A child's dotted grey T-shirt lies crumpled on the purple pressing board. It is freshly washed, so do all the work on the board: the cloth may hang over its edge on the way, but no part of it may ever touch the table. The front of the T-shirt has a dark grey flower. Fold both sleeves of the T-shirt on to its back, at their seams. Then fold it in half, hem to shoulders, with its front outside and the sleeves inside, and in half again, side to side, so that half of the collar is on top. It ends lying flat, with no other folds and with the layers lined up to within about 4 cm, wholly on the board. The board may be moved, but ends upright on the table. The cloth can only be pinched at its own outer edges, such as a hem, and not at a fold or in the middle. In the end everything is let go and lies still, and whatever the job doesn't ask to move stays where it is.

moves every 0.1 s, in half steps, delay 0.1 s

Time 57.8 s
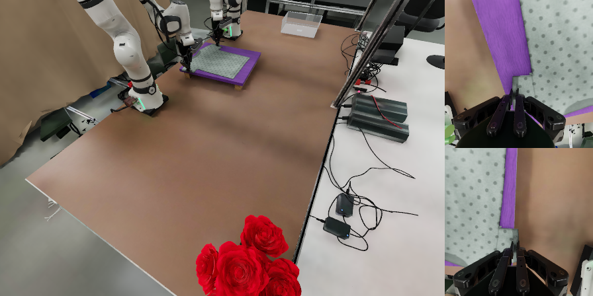C554 R441675535500600500467500406012e382522479 L488675621500600499436500423012e544529691

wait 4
R502488503497500505490 L502498499497500502490
R502474506491502512490 L502498499495500504490
R509452515486504518490 L501496502491500507490
R514442522484506522490 L500496503486500508490
R518442529482506522490 L500494503482500509490
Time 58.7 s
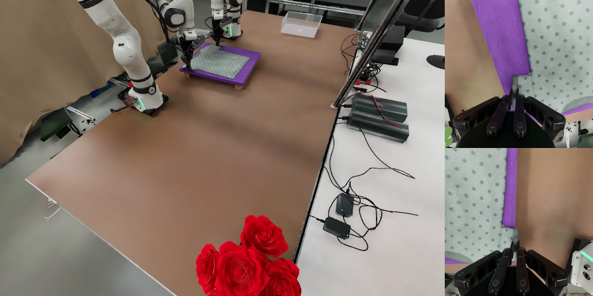C554 R441669537490599493466490407012e385522480 L488675620497600495436494423012e546529693

R520448535482506522490 L500496503483500508490
R523462543478508520490 L501494502483500508490
R527468550475510520490 L500494500485500509490e508502519
R530488555472512517490 L501494502485500509490e504500518
R531498557471512515490 L501496502485500509490
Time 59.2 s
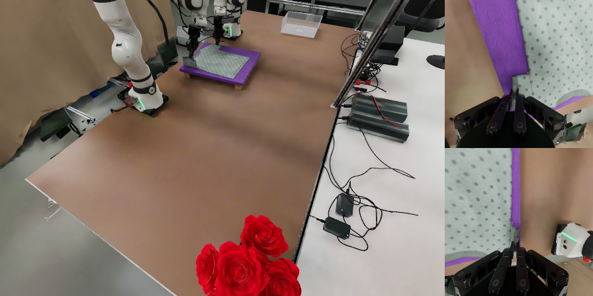C554 R446658545473594478463469413012e404524484 L488673620490598481437480425012e548529698

R527516550468510515490 L501496502483500508490
R524524547467510513490 L500498503483500508490
R523534536467508513490 L498496501487500505490e467490493
R517536532467506513490 L500498500491500505490e479494489
R512530521475504510490 L501496494
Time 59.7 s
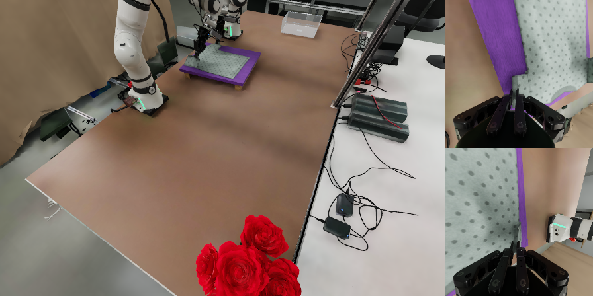C554 R453665557457578454461438432012e439544497 L488672621483593468439465429012e542527700

R509522515481502508490
R505504506492500503525
R502496506498500501525
R500494503502500499524
R500496500501500502515
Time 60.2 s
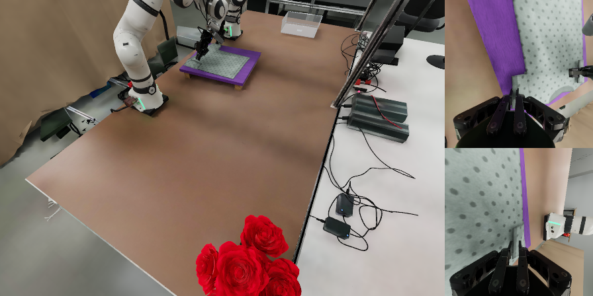C554 R454669560454570446462429441025e446556506 L488672620483593467440463429012e541527699

R498498501501500502506
hold
hold
hold
hold
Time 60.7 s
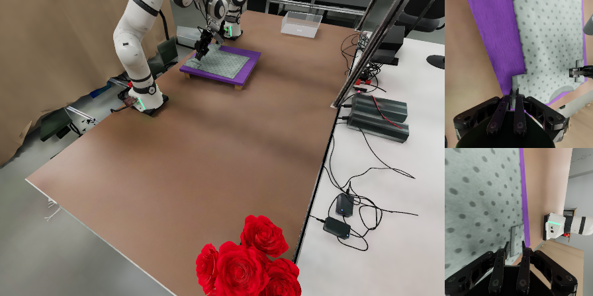C554 R454669560454570446463429440036e446556506 L488672620482593467440463429012e541527699

hold
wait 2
R508484507509500493500
R515468516518500484500
R530446484533488477500
R540442451542476475500
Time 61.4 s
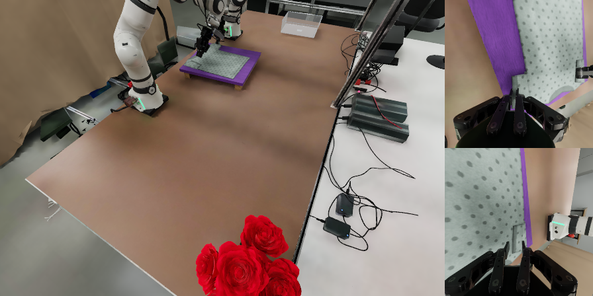C554 R457664562460578453459438433036e440549501 L488672620482593467440463429012e541527699

R550454415546470474500
R546464406548464477500
R550474408547460479500
R554474413546462477500
R530486451527478486500
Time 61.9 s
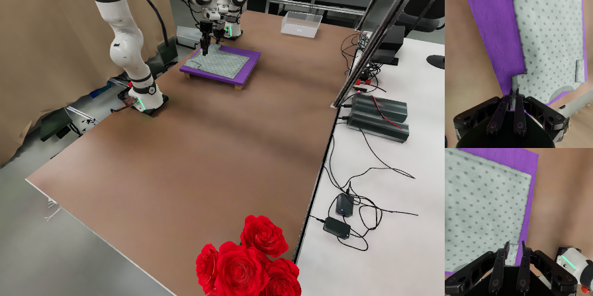C554 R471653541490598483477481405036e408524482 L488672620482593467440463429012e541527699

R536496459521474491500
R559500459522456493500
R582502439519446495500 L498492497511500504490
R567510450504438499500 L495484494522498508490
R566516477500436500500 L493470491539498508490e661564527
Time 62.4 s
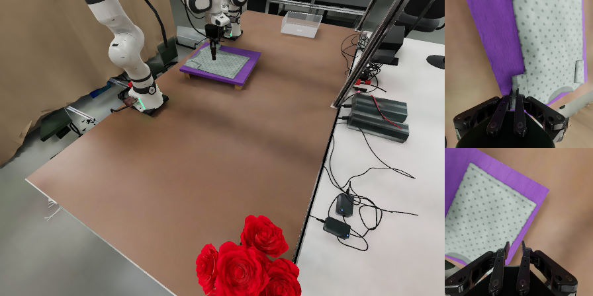C554 R486651527500600500515500401036e397522479 L488671619482593469441464428012e544528699

R575518472500438500500 L485458491553498507490e659576495
R577522468500438500500 L476448478558498496490e583548440
R574524478500438500500 L475446464552498482490
R572524479500438500500 L472464461546496474490
R576522474500438500500 L474476460548496477490
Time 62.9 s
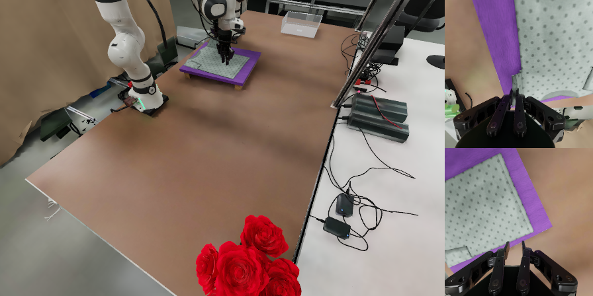C554 R504657520500600500568500427036e414525477 L484660614487599509444501417012e562537691

R561518480500450500500 L483494462542494482490
R528510493500478500500 L487496470530496487490
R519506495500482500500 L486502475526496488490
R513502497499486498500 L492504481523496490490
R510502497 L485514468532492483490
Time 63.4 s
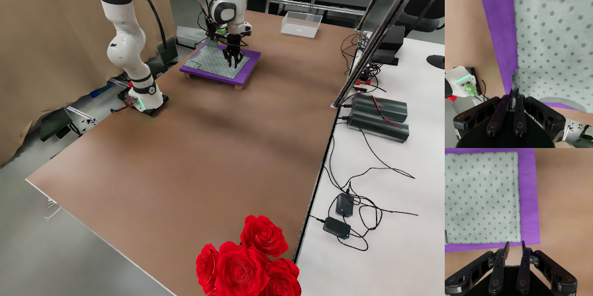C554 R515660517500600500588500453036e424528475 L480657606500593538450533420012e539536668

L481524459539490475490
L480542455542490470490
L485554458538490470490
L499540473526494478490
L503528485519498482490
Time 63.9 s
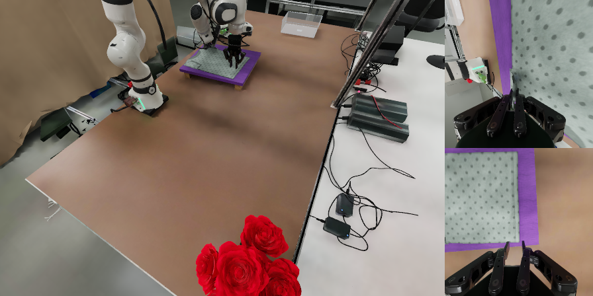C554 R515660517500600500589500454036e425529475 L475666597512575565467565431012e533559638

L502516496509500488524
L503510500503500495524
L507502502500500497523
L505502503500500497515
L504504505500502497506
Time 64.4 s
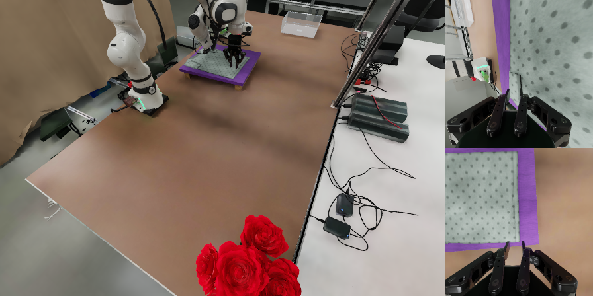C554 R515660517500600500589500454036e425529475 L475668595515571569471570435030e528567633

L504506505
L504504502
hold
hold
hold
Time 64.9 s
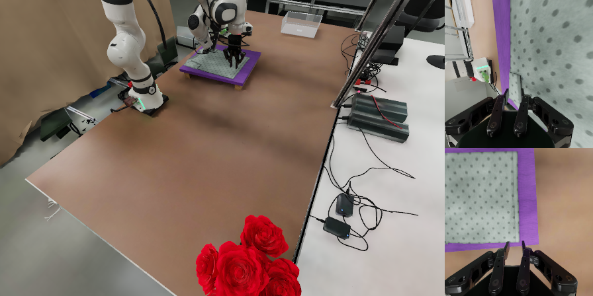C554 R515660517500600500589500454036e425529475 L475669596516571569471570435036e529566634

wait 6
L500490500490500503500
L500480500477500506500
L511464504456500512500
L519456508444500513500
L556460507450514517500
